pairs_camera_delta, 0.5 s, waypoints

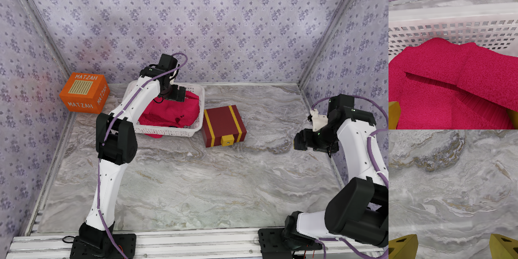R 398 62 793, 0 35 94, 99 9 -4, 60. L -108 -145 966, 3 8 100, 99 13 -4, 90. Camera 848, 2 -57 -82

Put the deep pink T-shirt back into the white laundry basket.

R: position x=+0 y=+0 z=+0 rotation rx=+0.1 ry=-0.1 rz=+0.1 grip=-1 | L: position x=+6 y=+36 z=+20 rotation rx=-3.3 ry=+1.8 rz=+1.2
